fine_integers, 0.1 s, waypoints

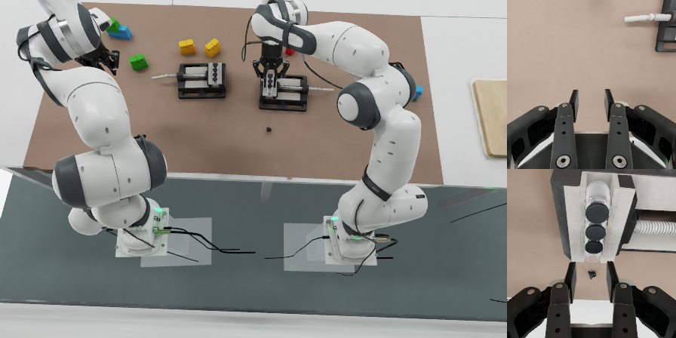R 491 -72 93, -48 0 -88, 4 -100 -2, 34. L 417 475 244, 0 0 -100, 8 -100 0, 35. Camera -206 -27 1177, 31 0 -95, 4 -100 1
49073,-7190,9333,-30358,-611,7766,3411,41712,47518,24392,31378,1230,-9,3454

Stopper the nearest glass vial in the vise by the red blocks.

47337,-7280,9447,-31072,-4105,6743,3388,41734,47470,24393,31354,1204,5,3426
